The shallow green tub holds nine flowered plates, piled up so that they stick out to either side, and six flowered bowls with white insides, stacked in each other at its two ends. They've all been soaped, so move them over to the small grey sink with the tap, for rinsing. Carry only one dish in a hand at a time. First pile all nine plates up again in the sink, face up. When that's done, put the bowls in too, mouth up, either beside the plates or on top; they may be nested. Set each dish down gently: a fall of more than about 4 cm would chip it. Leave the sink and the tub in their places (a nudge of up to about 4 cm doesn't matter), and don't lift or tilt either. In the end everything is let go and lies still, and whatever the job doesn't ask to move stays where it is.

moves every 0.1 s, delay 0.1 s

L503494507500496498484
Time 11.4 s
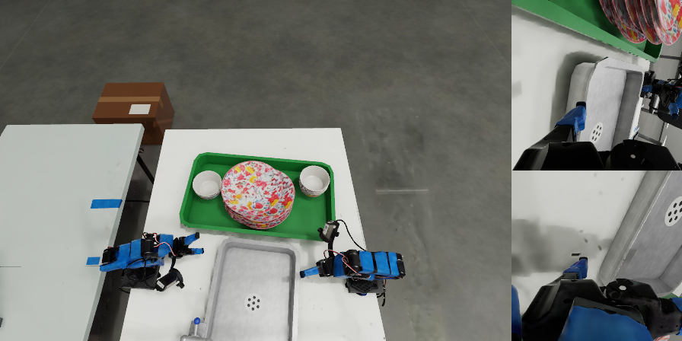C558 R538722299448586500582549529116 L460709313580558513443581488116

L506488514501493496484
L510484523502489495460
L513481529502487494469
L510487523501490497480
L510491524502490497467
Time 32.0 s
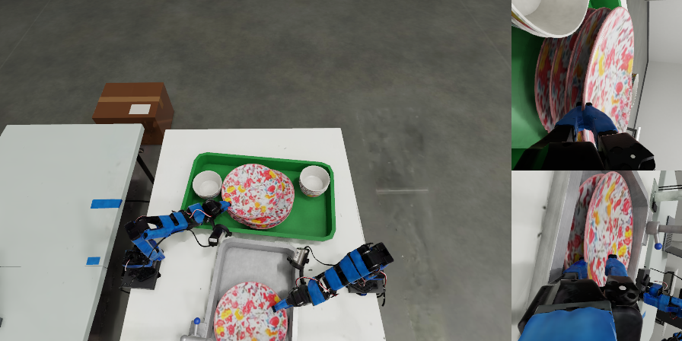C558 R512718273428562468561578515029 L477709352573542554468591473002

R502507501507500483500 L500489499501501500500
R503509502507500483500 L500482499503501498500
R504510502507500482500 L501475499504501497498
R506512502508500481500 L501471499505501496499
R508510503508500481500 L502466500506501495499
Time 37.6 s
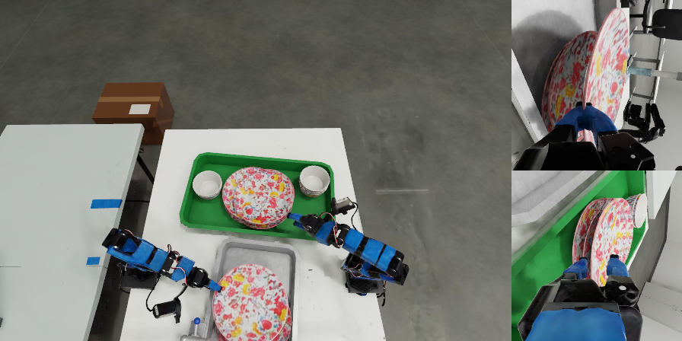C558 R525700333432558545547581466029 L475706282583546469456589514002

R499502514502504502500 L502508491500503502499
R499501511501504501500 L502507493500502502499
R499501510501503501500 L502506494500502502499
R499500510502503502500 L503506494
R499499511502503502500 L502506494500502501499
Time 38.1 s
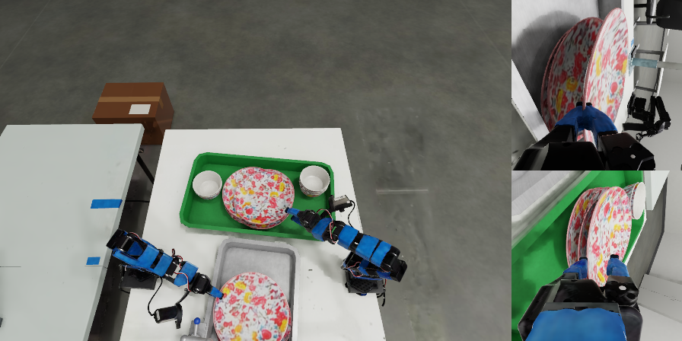C558 R524701337433556549544583465029 L476708278581547466456588516002

R499501511502503501500 L502506494
R500500507 L502504496
R501499504 L501503499
R501498504 L501502500
R501498504 L500503500
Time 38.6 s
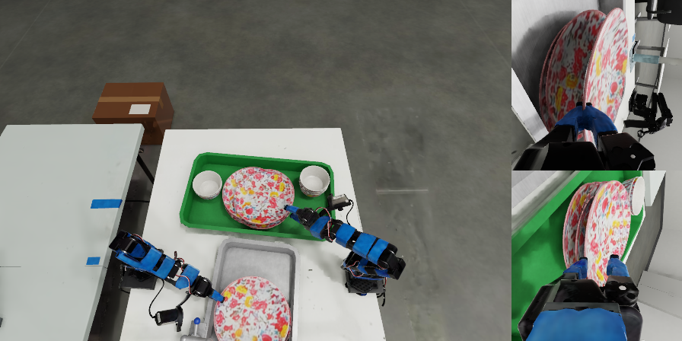C558 R523702340434556551543583465029 L477709276580547464456588517002

R501498504 L500502500
R501497503
R500498502 L500503500
L500502500
hold
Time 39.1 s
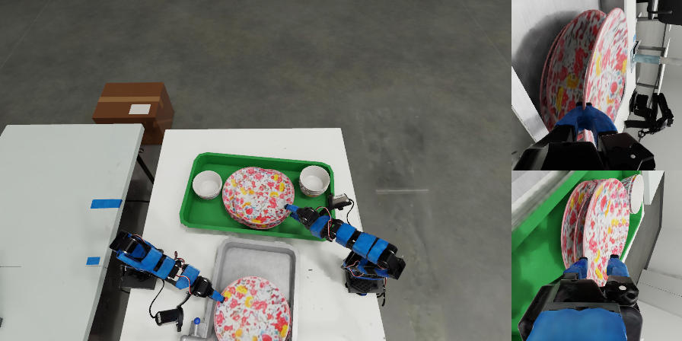C558 R524701340434555552542584465029 L477710276580548464455588517002

hold
hold
R499508501499500499500 L503504498501500502499
R498516503497501497500 L506508496501500504499
R498516502497500497500 L504510498
R498511502 L500511500
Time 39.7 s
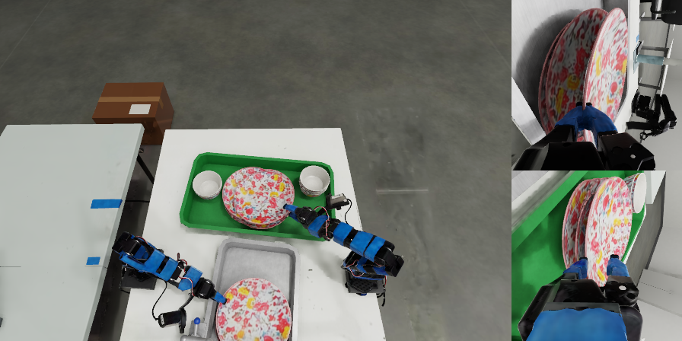C558 R522704341435556551543583464029 L478712275579550464453586518002

R496508504 L499513501
R494507506 L498516500
R493506506499500499487 L497513501501500502514
R492505507499500500487 L496508502501500502513
R495504503499500500475 L496508502503500506526
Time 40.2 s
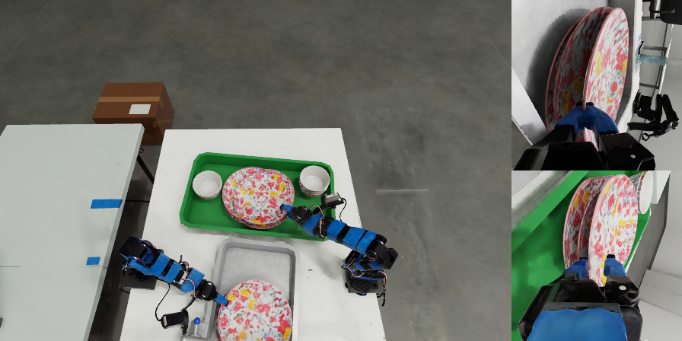C558 R519707344436557551544582464019 L479714275580547463455588517012

R499502501500500500481 L496511502505500510518
R500496500500500501492 L496509503505500511511
R501493499 L496505503505500510500
R501487498503500505500 L488501506503500507500
R502482498506501509500 L481498510501500503500
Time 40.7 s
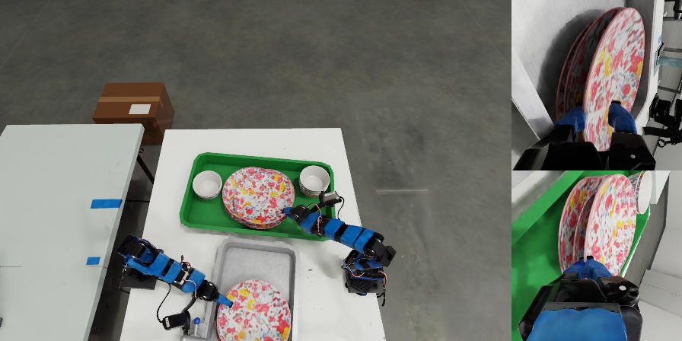C558 R519706344435556551543583464002 L478715275574558466446581521029

R501474499508501512499 L481497510501500501500
R500470500509501513499 L485499508
R499470501510501514499 L489497506500500501500
R499479500507501510499 L492501505
R500487500503500505499 L492502505501500501500
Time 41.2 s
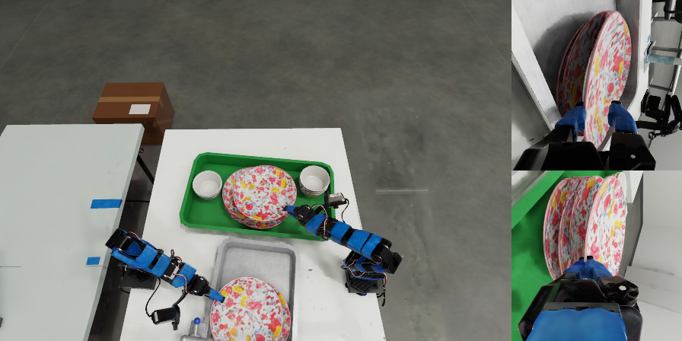C558 R520699344429543556533590473002 L473711278576555465449583520029

R499490500502500504499 L491501506501500500500
R499491500502500504499 L491501506500500499500
R499491501502500504499 L492501505501500499500
R499491501502500504499 L492503505501500500500
R499491500502500504499 L492504505501500501500
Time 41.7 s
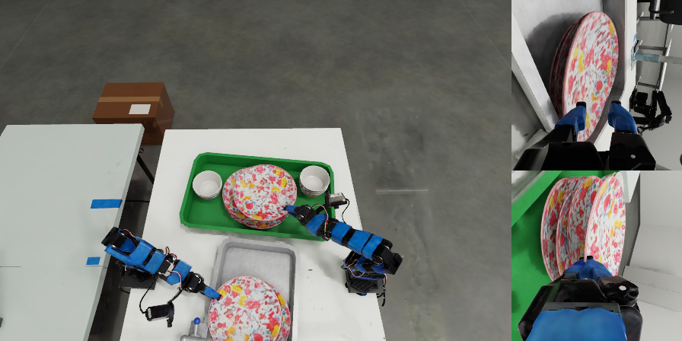C558 R520699344429543556533590472002 L471706279581546463456589516029

R499492500502500503499 L491507506502500502500
R499494501 L492508505503500503500
R499497500 L494511504503500505500
R499497500 L495512503503500505500
R499497500 L495513504504500505500
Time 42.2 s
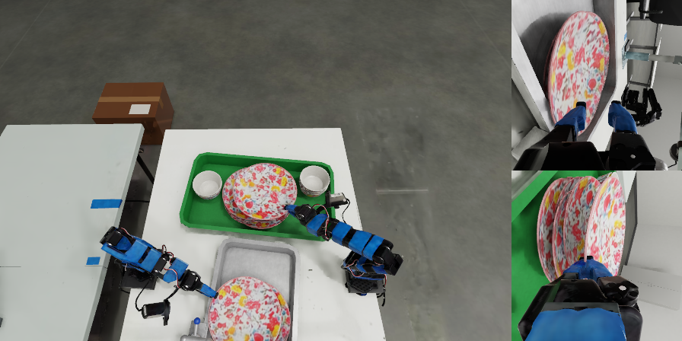C558 R520698344429541557531591473002 L470704279582544463459590515029

L495513504504500505500
L495513503503500505500
L497508502502500503500
L498505502502500502500
L499503501
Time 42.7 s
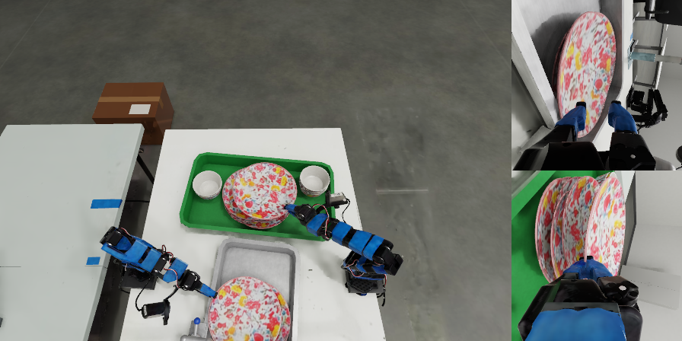C558 R520697344428540557530592474002 L469706280580547463456588516029

L499502500
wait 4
L503502502502499504500
L506503503504497508500
L511501505505496510500
L513501507506495512500
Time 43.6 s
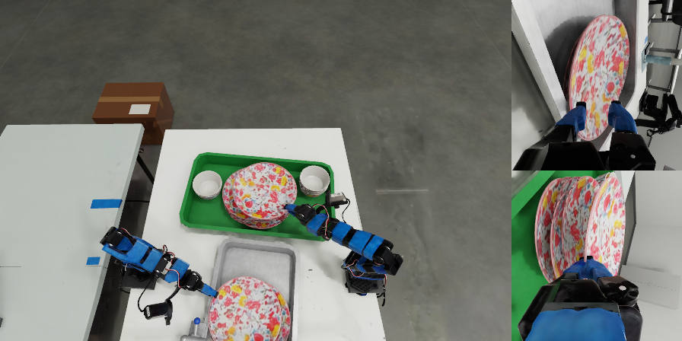C558 R520697344428540557530592474002 L470709281574559469445581521029

L513501508506494514500
L512502509506494514500
L511502510506495514500
L510502510506495514500
L509501510505495513500
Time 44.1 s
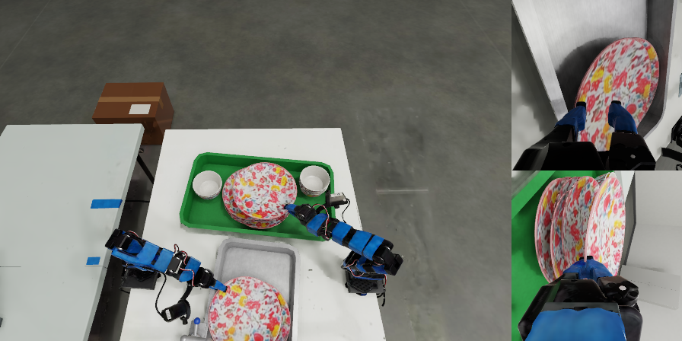C558 R520697344428540557530592474002 L473712285559579482425561524029

L507502511504495514500
L506502510504495512500
L505503508503496509500
L504505505502497506500
L504507504501498504500
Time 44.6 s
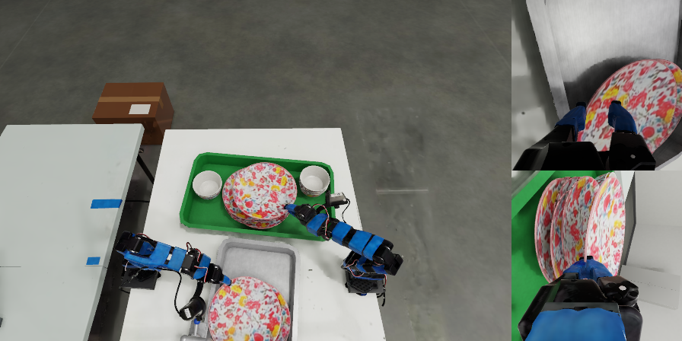C558 R520697344428540557530592474002 L475714290540591491411541522029

L503511501
L504512498500500499500
L509510496
L511510494500501500500
L514507495
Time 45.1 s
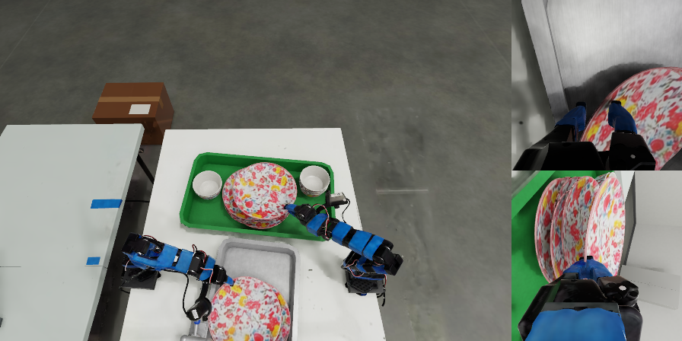C558 R520697344428540557530592474002 L477720290536593493409536521029

L514504495
L514503495
L515502495
L505492500499500496500
L495484505498499494500
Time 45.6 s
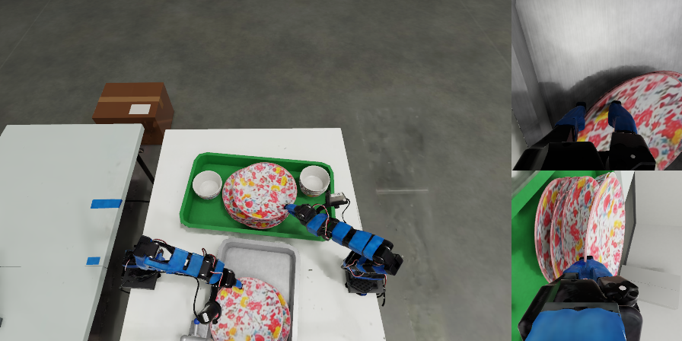C558 R520697344428540557530592474002 L482722289537592492410538522029

L487471509497497488500
L484462511496497484500
L492473507497498488500
L499490503499499495500
hold
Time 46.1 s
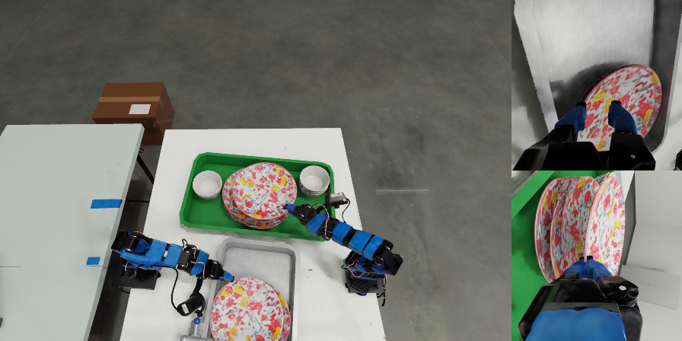C558 R520697344428540557530592474002 L477710291552585490417553518029

hold
hold
L499502497501501505500
L497504494502502511500
L498503491503504513500
L498504489504504515500
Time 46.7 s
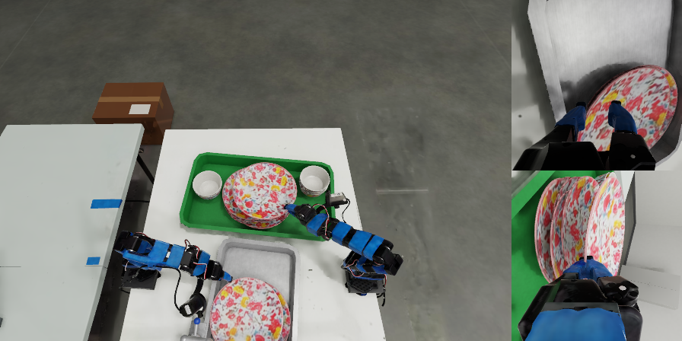C558 R520697344428540557530592474002 L475712291539592492411540521029

L500506490503504511500
L501508493502503507500
L501513495501501504500
L503517494
L508512493500502499500
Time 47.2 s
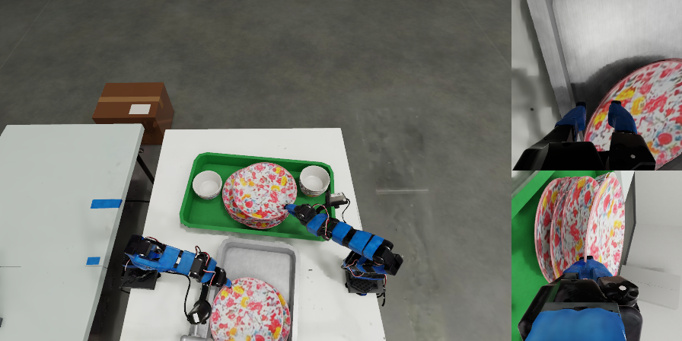C558 R520697344428540557530592474002 L476717288528596494408528526029

L511508492
L514505492
L514504492
L512504494
L510503494
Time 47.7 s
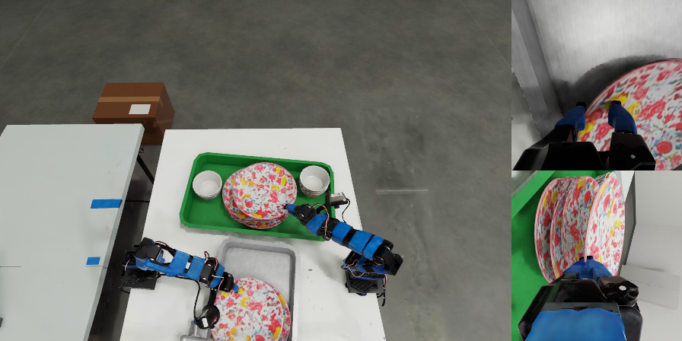C558 R520697344428540557530592474002 L480722286525597494407526527029

L507500495
L505498496
L498493499499500497500
L491489502499500496500
L485472506496499489500
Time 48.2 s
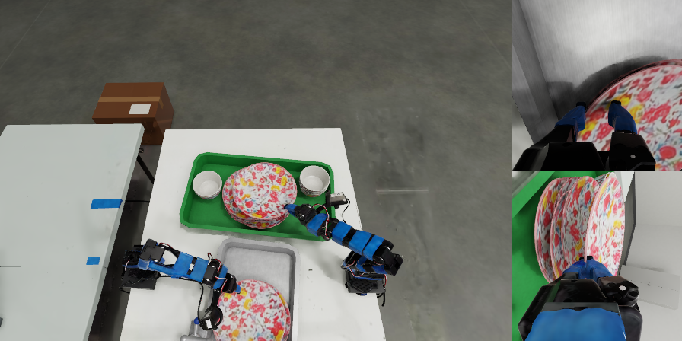C558 R520697344428540557530592474002 L480721286526596494407526527029

L482457508494498482500
L490469504496499486500
L499489501498499495500
hold
hold
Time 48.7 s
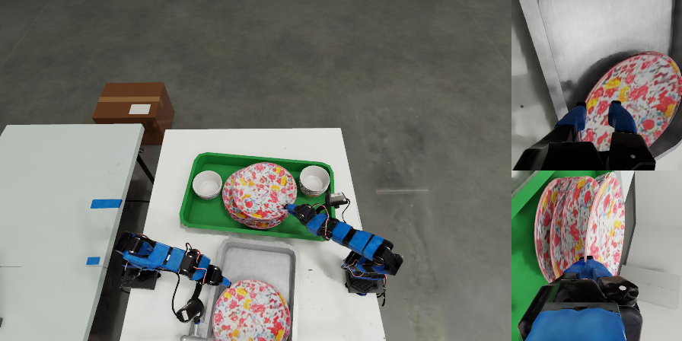C558 R520697344428540557530592474002 L475710288540591490412542525029

L502499500
L502498500
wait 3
R503497491500498500499 L494496507499498498500
R505495480500495500499 L487493514499495496500
R506499470499492499499 L482494522498492494500
R505503462499488498499 L480495526498490492500
R504502469499489499499 L484496521499491493500
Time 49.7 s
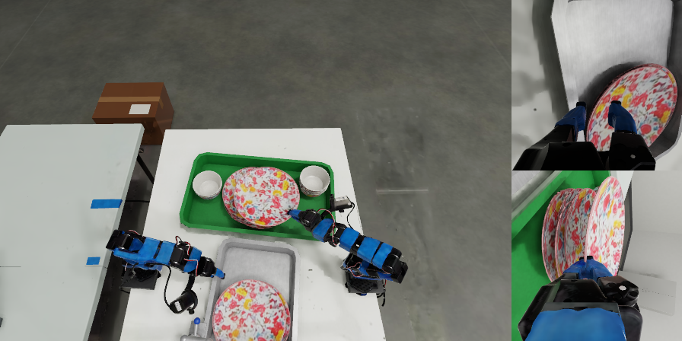C558 R522695334423539551532592477002 L468708296547588493414548515029

R502504470499489499499 L489498520499490493500
R502508465499486498499 L490502523499488492500
R501509470499487498499 L493503518499490493500
R500509471499487498499 L496503519500489492500
R500512467499484497499 L497503524500487491500
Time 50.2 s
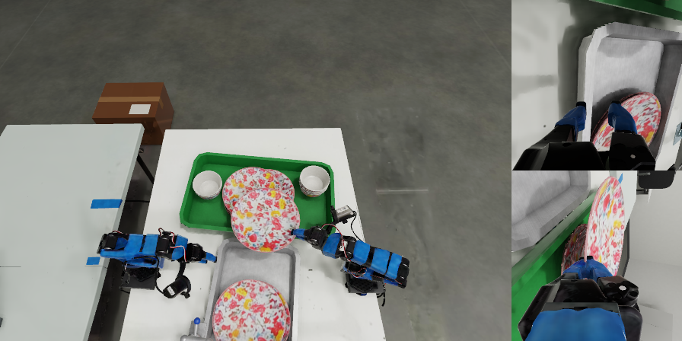C558 R523696320415539535536592484002 L464709306559580501420559499029

R498514463499481497499 L498503527500485491500
R497512464499481498499 L501502527501485490500
R497512465499481497499 L503501528501485489500
R497512466499481496499 L503500528502485490500
R496511465499481496499 L504499529503486490500
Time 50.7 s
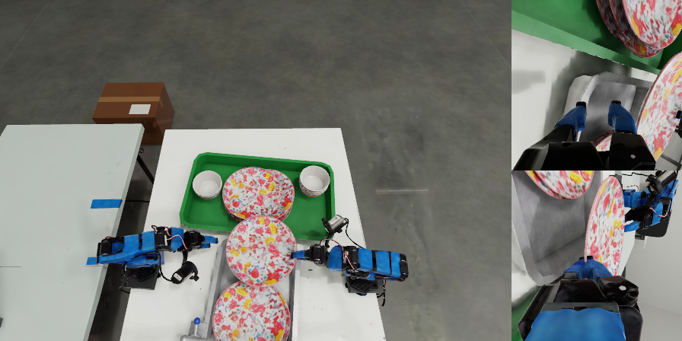C558 R521700304409541509540591494002 L465708319570569518434573482029

R496510465500481496499 L504499530503486491500
R495510464500481496499 L504501531503486492500
R494512463500481495499 L506500533503486491500
R493513466501484495499 L505504530503488493500
R493513472501487495499 L505504525503491495500
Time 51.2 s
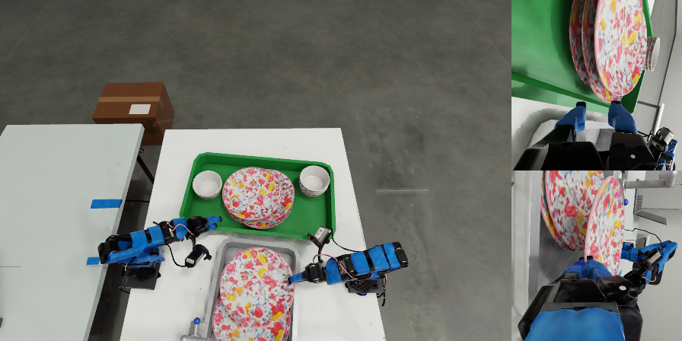C558 R518703285412542479541591508002 L468707336575551542456586474029

R494512478501490495499 L505502520503493495500
R495511483501493496499 L504501516502495496500
R496510486501495497499 L503502512502496497500
R497511489501496497499 L503503510502497497500
R498510491501497497499 L503504508501498498500
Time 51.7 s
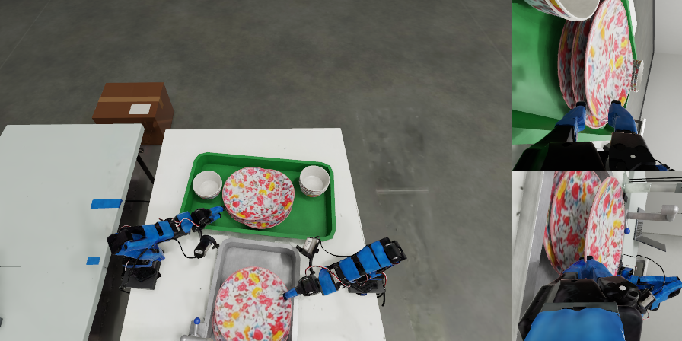C558 R515706278416544469542590513002 L470708343575543550465590475029

R498509493501497497499 L502502508501498498500
R498508493501497498499 L502501508502498498500
R498508493501498498499 L502502507502498498500
R499508493501497498499 L503502506501498498500
R499507495501498498499 L502501505
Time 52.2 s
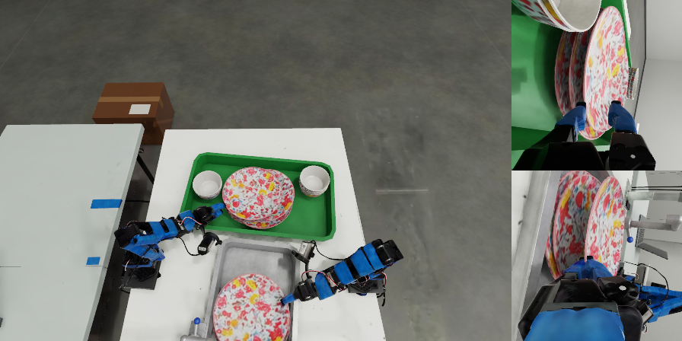C558 R513709275417545466542589515002 L471709347575539554469592475029

R500505497 L502499503
R501504498 L501499501
R501503498
R501503498
R501504499
R501503499
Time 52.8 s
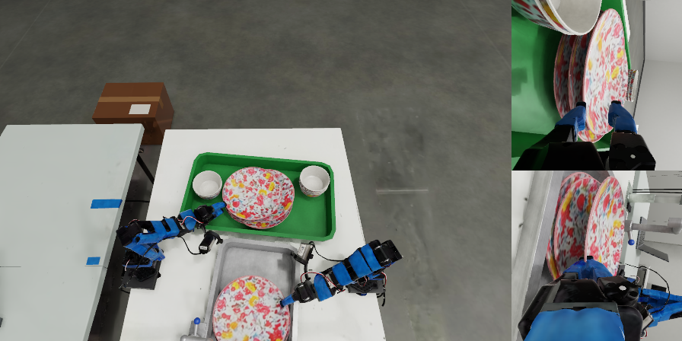C558 R513709274418545466543589516002 L471709347574539554469592475029

R501502499
R501502499
hold
hold
hold
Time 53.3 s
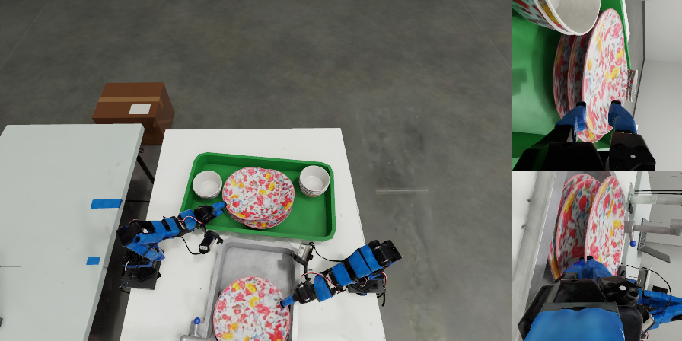C558 R513710274418546465543589516002 L471709347574539554470592476029

hold
R499506499500500498499 L502506503499500502500
R496511497501500497499 L505512505497500505500
R498513498501499497499 L504512504497500504500
R500511499 L503509503
R501513500 L505506504
R501515500 L508503506
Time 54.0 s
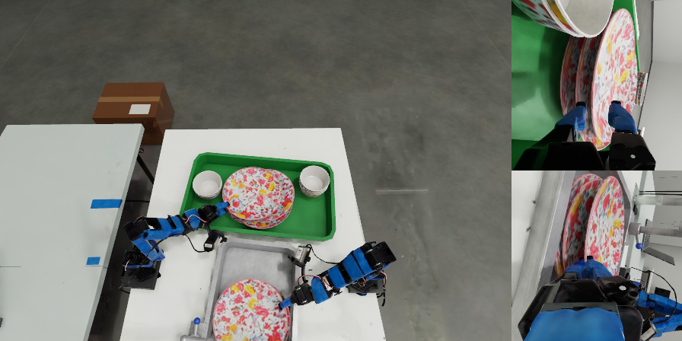C558 R512714273419547465544588516002 L473713349573543553466590473029

R503511501501500498514 L509502506500500500487
R503506501501500498513 L508503506500500501487
R502506501503500491526 L504504503499500501474
R502508501506500484518 L501502500499500501481
R501504501506500484511 L500498499500500501492
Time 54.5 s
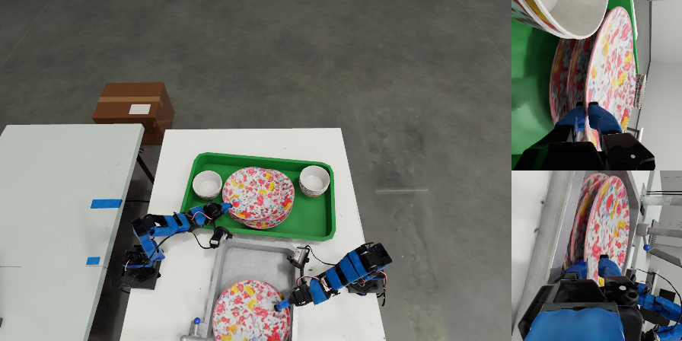C558 R512717273424556467553583520027 L477713352573542554467591474002

R501502501506500485500 L499494499
R502503501506500484500 L498488499501500500500
R503504502506500484500 L499483499502500498500
R506505502506500484500 L500476499503500496499
R509507503507500482500 L500472499505501495499
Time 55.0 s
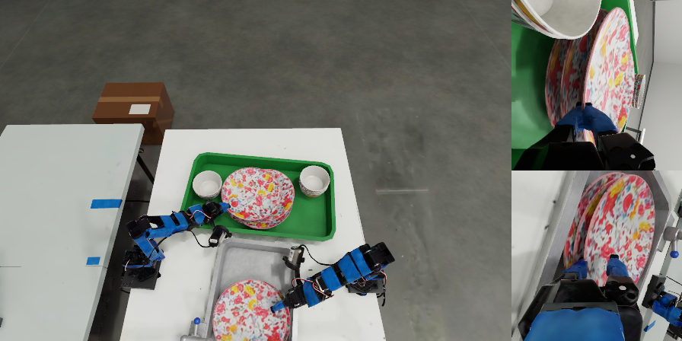C558 R512717273440576474571565527029 L476711351572546553465589471002

R513506505505500488500 L501467500505501494499
R515505505502499495500 L502465501505501495499
R517500506501500498500 L503474501504500495499
R517495506501500499500 L504479502505500493499
R512498504 L503485501504501495499
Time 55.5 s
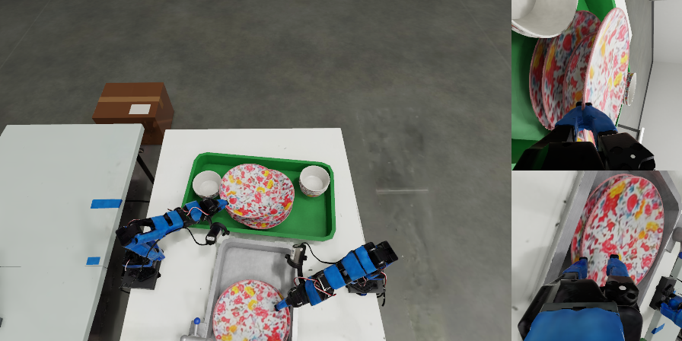C558 R516714274443578475573563528029 L475704351572544554466590473002

R511499503501500498500 L503487501504500496499
R512499504501500498500 L503487500503501496499
R511498504501500499500 L503487500503501496499
R510500504501500498500 L502489501503500496499
R509501504501500498500 L501494501
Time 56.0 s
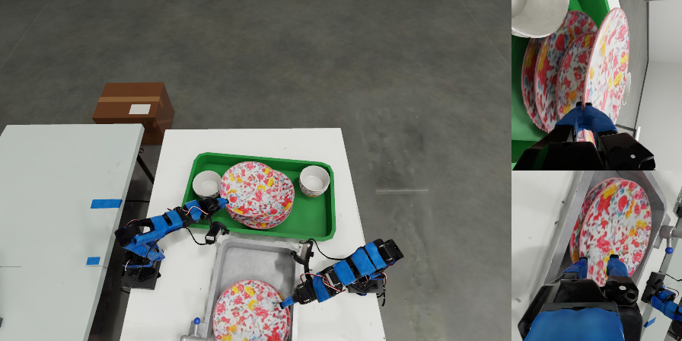C558 R518710275439575473570566527029 L476702351573541554468591474002

R509502504501500498500 L501496500
R509502504501499498500 L501497500
R509502503
R508505503501500496500
R506507503502500496500
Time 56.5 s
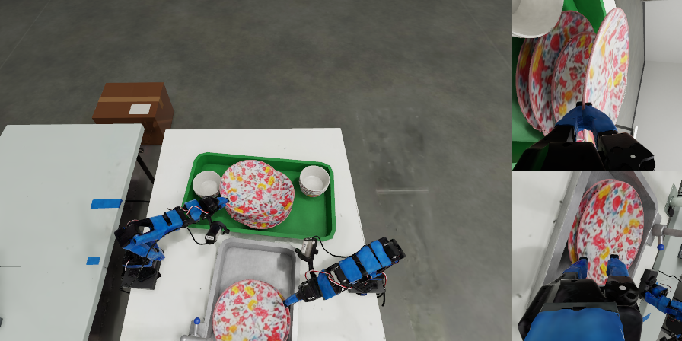C558 R520707276437572472567569526029 L476701352574540555469592475002

R505508502502500496500
R506509502502500496500
R506509502502500495500
R505508502502500495500
R503505501502500497500
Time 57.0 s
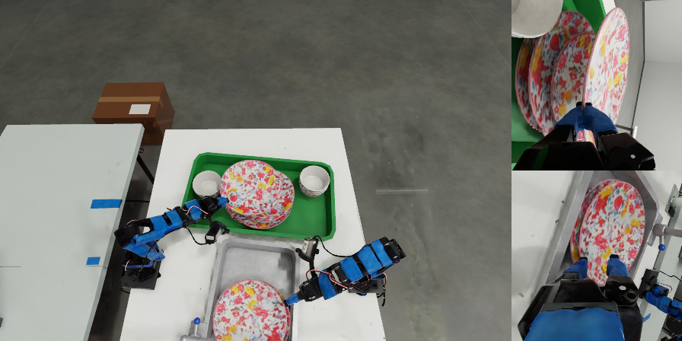C558 R521708276438573472568568526029 L476701352574539555469592475002

R502504501
R502503501
R501502500
hold
hold
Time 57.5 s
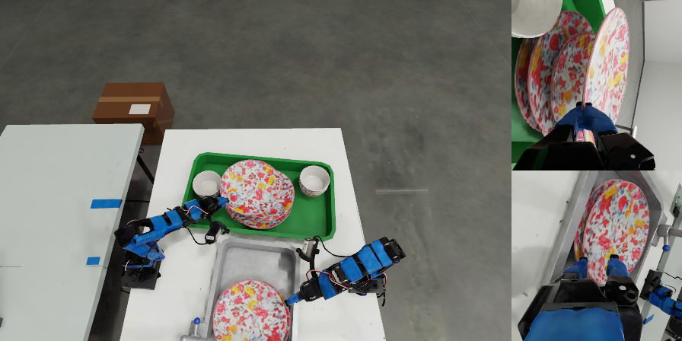C558 R521708276439574472569567527029 L476700352574539555469592475002

R504496510500504500500 L497498489500503501499
R508491520500508500500 L494495478500506501499
R507489526499512503500 L492498468499509502499
R505491529499515504500 L492504463498511503499
R505493527500514503500 L493503465498511502499
R503494526500514504500 L493505465498512503499
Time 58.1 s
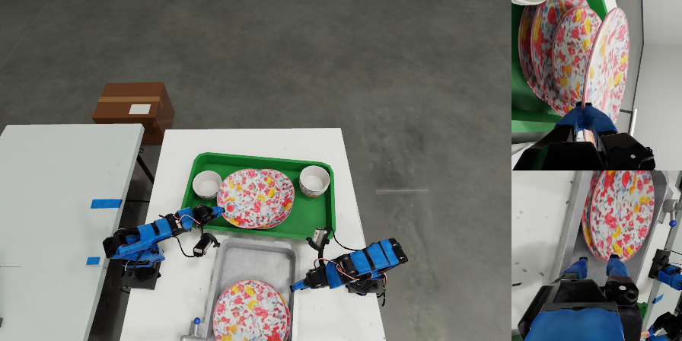C558 R526705287435574483573567515029 L473696338582537544468593481002

R502495527500515505500 L493508463498513503499
R502496524500515504500 L495510465498513503499
R500497525500515504500 L496511466499514503499
R500497528500517505500 L495512464499516503499
R500497523500514504500 L496512470498513504499
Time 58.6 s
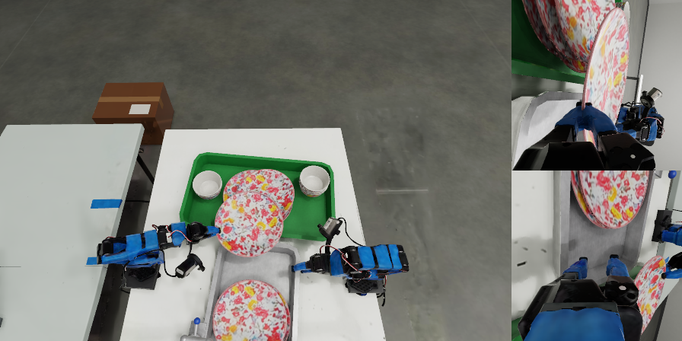C558 R527704299429570500570571496029 L472698321589538523463592490002

R499497524501514505500 L497512470499513504499
R498496529501516506500 L496512466499516504499
R498497523501513504500 L496512473499512504499
R499498524502513504500 L497511474499512504499
R498496531502516506500 L497511467499516504499
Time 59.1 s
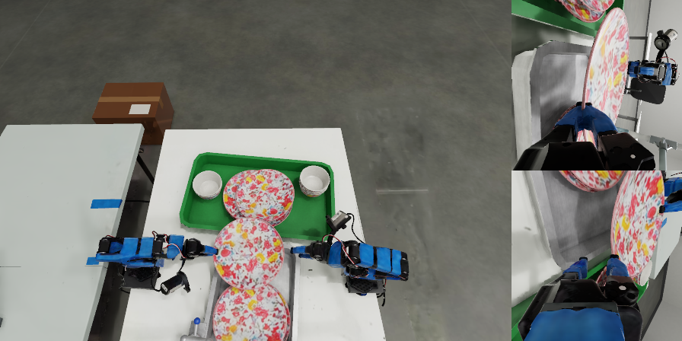C558 R526702310424563517561578483029 L471700307592539502461592499002

R499499524501513503500 L497510474499512504499
R499501526501513502500 L498510475499512505499
R498499534503516504500 L499512469500515506499
R500500527502513502500 L499510474500512505499
R499502526501511501500 L502507476499510503499
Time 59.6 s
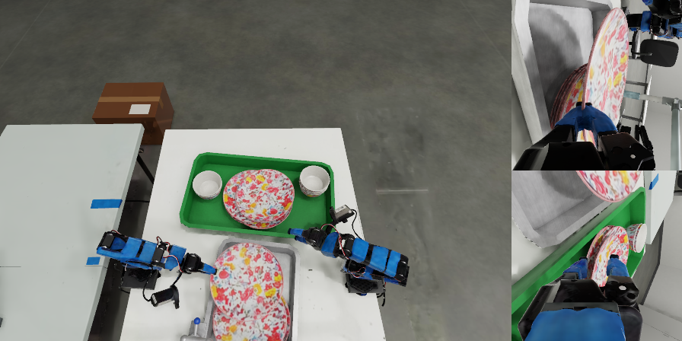C558 R525702323427559535552581472029 L471703292588542480459591509002

R497502530502512502500 L504508474499511503499
R499504529502511502500 L502510474501511504499
R500503523502509502500 L501509480501508504499
R500503518501506501500 L502510485500505504499
R499503516501505501500 L503509488500504503499
